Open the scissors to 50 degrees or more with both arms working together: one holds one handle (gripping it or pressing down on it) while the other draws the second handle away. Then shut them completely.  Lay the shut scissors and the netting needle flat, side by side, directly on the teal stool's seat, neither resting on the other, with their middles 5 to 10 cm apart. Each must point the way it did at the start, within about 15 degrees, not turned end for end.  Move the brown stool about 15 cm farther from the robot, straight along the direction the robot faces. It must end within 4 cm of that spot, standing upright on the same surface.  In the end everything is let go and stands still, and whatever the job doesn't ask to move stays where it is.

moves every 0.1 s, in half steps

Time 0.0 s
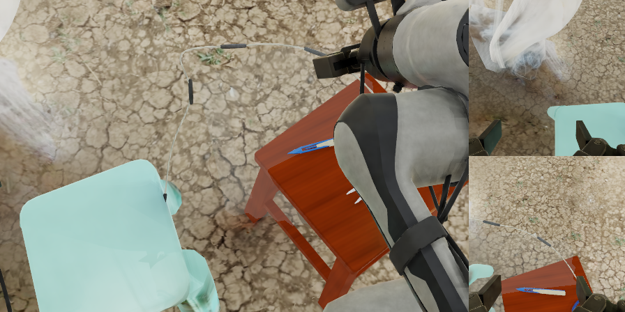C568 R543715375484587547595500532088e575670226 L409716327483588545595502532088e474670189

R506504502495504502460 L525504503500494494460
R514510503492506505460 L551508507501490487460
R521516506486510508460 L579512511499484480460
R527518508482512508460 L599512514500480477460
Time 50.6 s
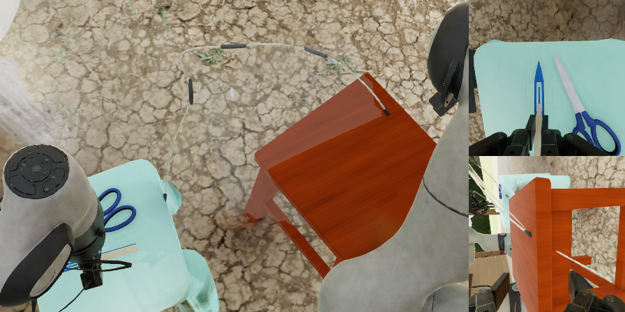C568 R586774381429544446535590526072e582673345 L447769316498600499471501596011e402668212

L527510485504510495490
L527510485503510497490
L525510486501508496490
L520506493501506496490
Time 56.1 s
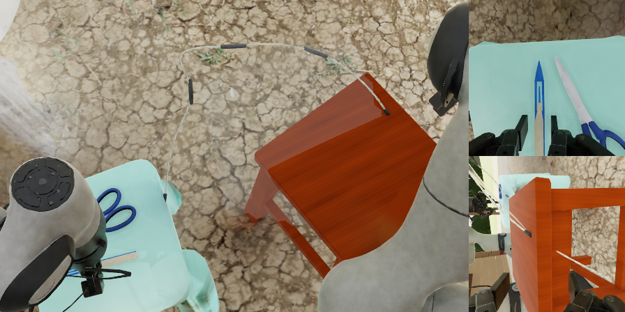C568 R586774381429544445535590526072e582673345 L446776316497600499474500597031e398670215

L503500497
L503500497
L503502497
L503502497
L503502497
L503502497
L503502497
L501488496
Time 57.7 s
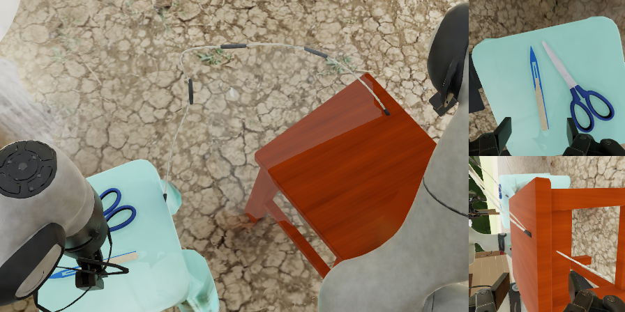C568 R586774381429544445535590526072e582673345 L452761318507600503492498600071e393679211

L581446518514550458500
L582460521515550461500
L585466524515550461500
L588472527519550460500
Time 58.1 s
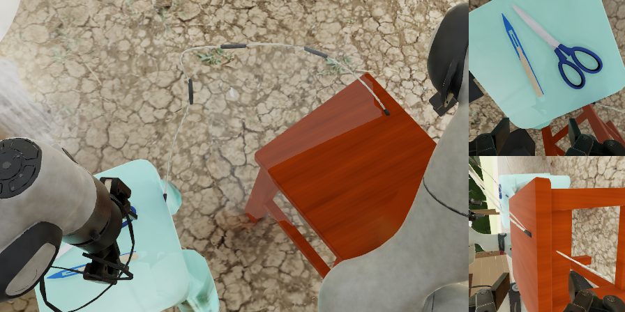C568 R586774381429544445535590526072e582673345 L463757320522597506514491599072e385687215

L589478530522550459500
L587482529524548460500
L585486530528548461500
L585490530531546465500
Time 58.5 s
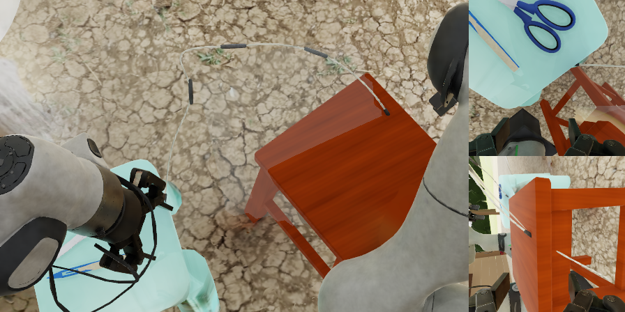C568 R586774381429544445535590526072e582673345 L475756324539592508533479592072e379693222

L588494527533546463500
L591498524535544464500
L592500522535544464500
L593500520537544465500
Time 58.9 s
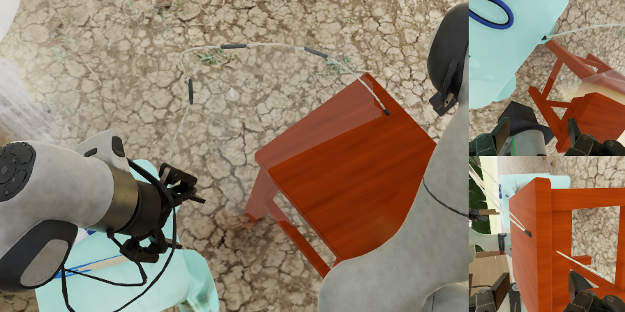C568 R586774381429544445535590526072e582673345 L487758328552585511546461580072e375698230

L591500520539542466500
L591502520541540464500
L591504520541540464500
L590506517543538465500e481556566
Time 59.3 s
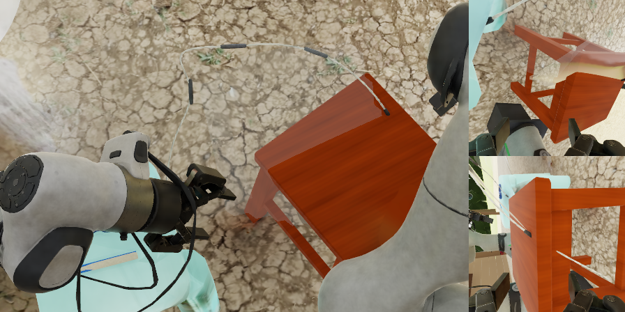C568 R586774381429544445535590526072e582673345 L498761332565574514553442562072e372704239

L590508517543536465500e486554572
L588514516544534468500
L583522517546532470500
L575528518545530472500
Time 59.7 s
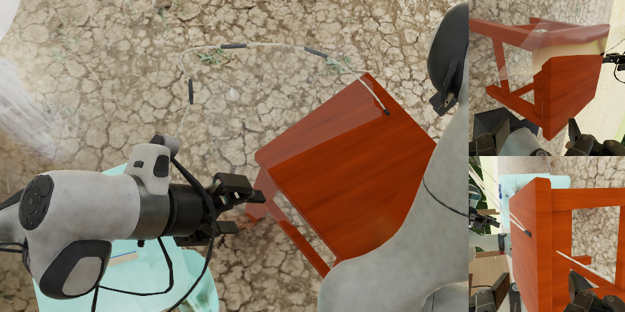C568 R586774381429544445535590526072e582673345 L508764333576563517552426542072e370709248

L565528520542526475500
L555522519536522477500
L547516516529516481500e504546563
L540510513523512483500e505538553
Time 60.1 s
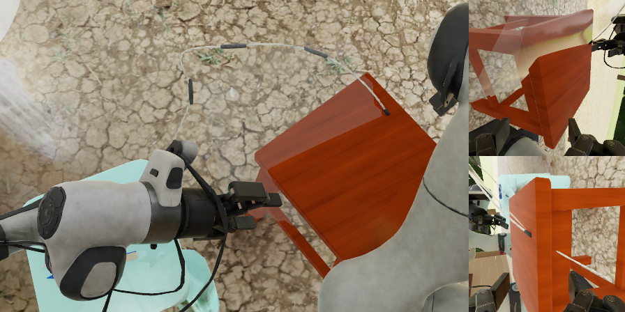C568 R586774381429544445535590526072e582673345 L516770336583553518549415522072e371715260

L535508509518510486500
L530508505517508489500
L526508504515506489500
L525506501513506488500
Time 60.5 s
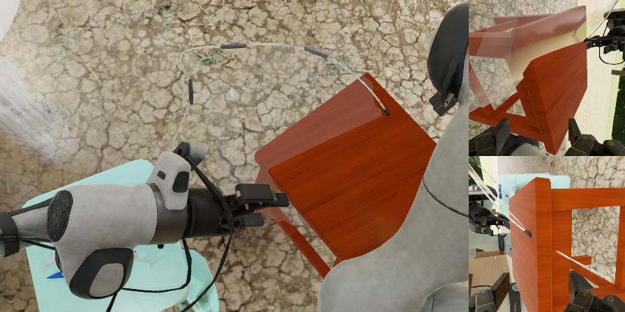C568 R586774381429544445535590526072e582673345 L519772337585549519547413516072e372716266

L523508500511506489500e507522533
L525506501512506490500e509520533
L523508500511506489500
L520514497507506492500
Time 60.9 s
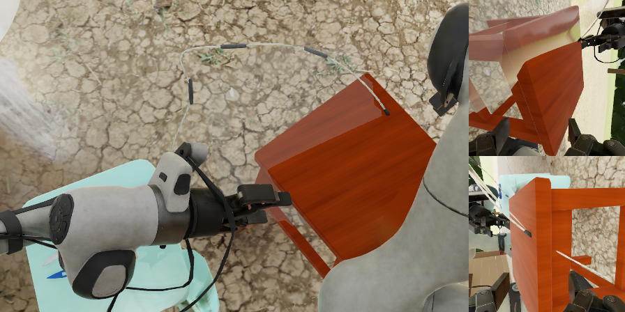C568 R586774381429544445535590526072e582673345 L520771338586547520546412511072e372716268

L519516496503504493500
L517516496503504493500
L517516496503504493500
L517518496503504493500
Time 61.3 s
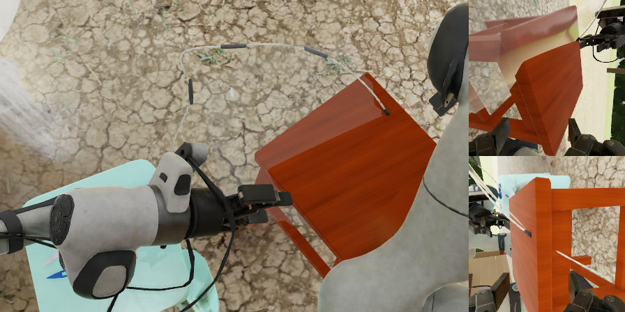C568 R586774381429544445535590526072e582673345 L520771338586546520545411510072e372716268

L517518496501504492500
L517520496500504494500
L515520495500504494500e506516524
L515522495498504493500
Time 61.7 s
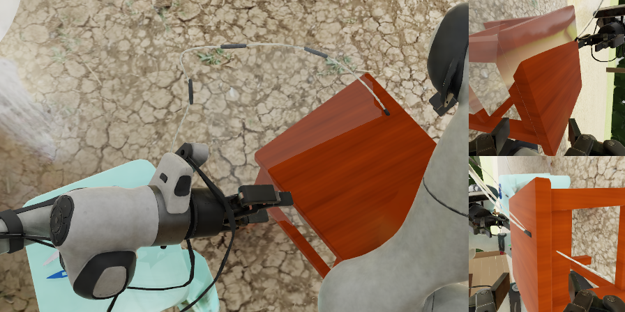C568 R586774381429544445535590526072e582673345 L521771338586546520545411509072e372716268

L514522497498502493500
L514522497497502492500
L514522497496502494500
L512522496496502494500
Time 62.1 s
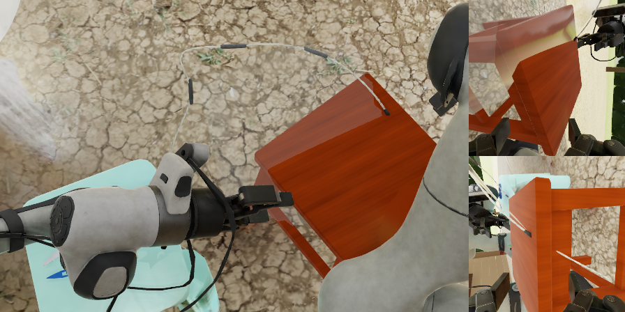C568 R586774381429544445535590526072e582673345 L521771338586546520545411508072e373715269

L512522496496502494500
L512522496496502494500
L512522496496502494500
L511502498496502494500
L511482498496502494500
L511452498496502494500
L510422497496502494500
L507402494
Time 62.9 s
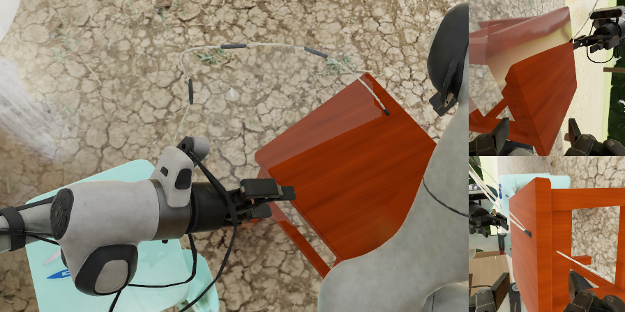C568 R586774381429544445535590526072e582673345 L522766340587544520543410510072e373715269

L501394485
L495420479e486492446
L490448475e488496448
L489472472
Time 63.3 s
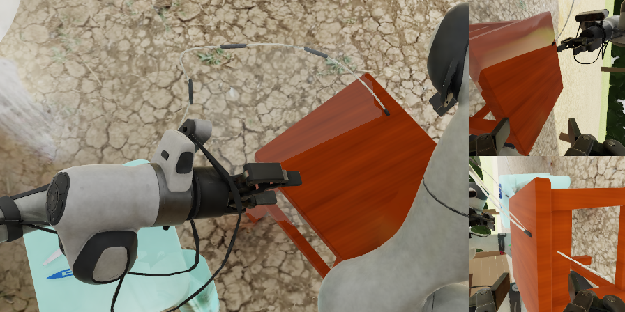C568 R586774381429544445535590526072e582673345 L523757341588544520543410509072e373713268

L490484470
L491486473
L491484477
L490486488
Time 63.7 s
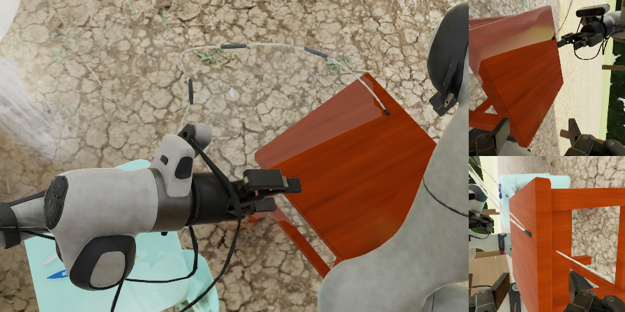C568 R586774381429544445535590526072e582673345 L522756338588544518543410509072e372713265

L493490497
L497496503
L500498504
L505500504
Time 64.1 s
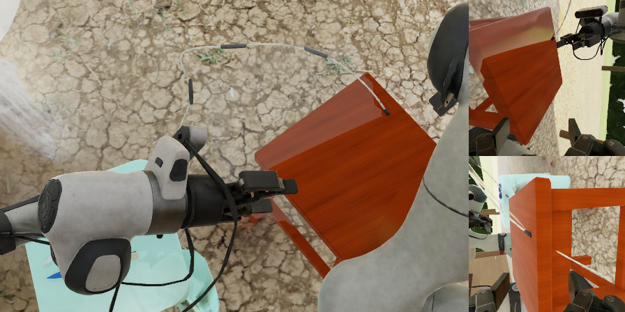C568 R586774381429544445535590526072e582673345 L521754337588544519543410510072e371713262

L505502504
L505502504
L503504503
L502504505
L502504505
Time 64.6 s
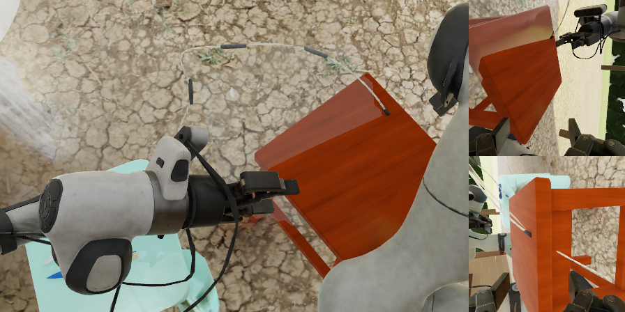C568 R586774381429544445535590526072e582673345 L522754337588544518543410509072e371714262

L500504506
L499504508
L498504506
L499502504
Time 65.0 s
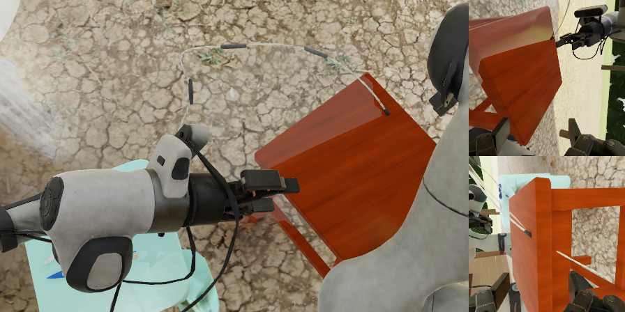C568 R586774381429544445535590526072e582673345 L522755338588544519543410509072e371714263

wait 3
Le500500500
L500502500e500496500
L497504501e502492501
L497506501499502502500e501488503
L497510503497504501500e503480503
L494512504499506504500e504472506
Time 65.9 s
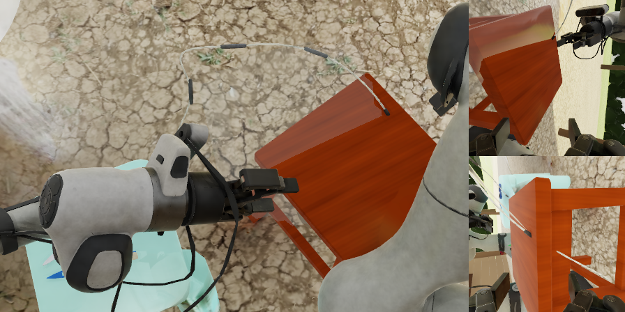C568 R586774381429544445535590526072e582673345 L522755338588543517542410511072e371714263

L494518504498506506500e508464507
L492522503496508509500e509452510
L490528503498508512500e513442511
L489532502497510514500e515430512
